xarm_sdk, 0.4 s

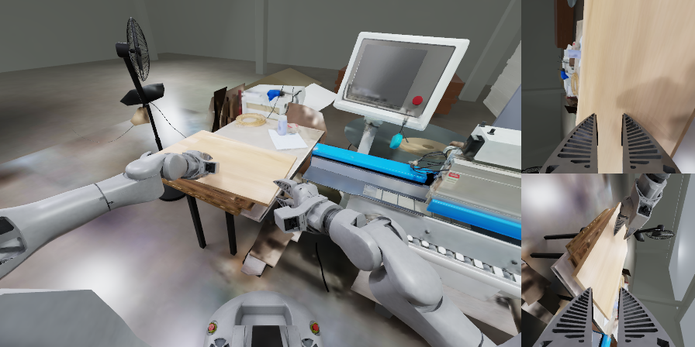R 274 -36 240, 84 39 -37, 34 15 93, 44. L 497 233 184, 84 -11 -54, -53 8 -84, 42. Base. Camera -225 26 665, 81 -1 -59, 0 -100 1
right.set_servo_cartesian([274.0, -35.6, 239.7, 111.7, -0.1, 114.8])
right.set_gripper_position(314)
left.set_servo_cartesian([496.7, 233.0, 184.3, -122.5, 0.5, -98.2])
left.set_gripper_position(300)
base.move(0.0, 0.0, 0.0)

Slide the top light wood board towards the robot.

right.set_servo_cartesian([274.0, -35.6, 239.7, 111.7, -0.1, 114.7])
right.set_gripper_position(327)
left.set_servo_cartesian([474.9, 215.7, 184.3, -122.4, 0.3, -97.9])
left.set_gripper_position(320)
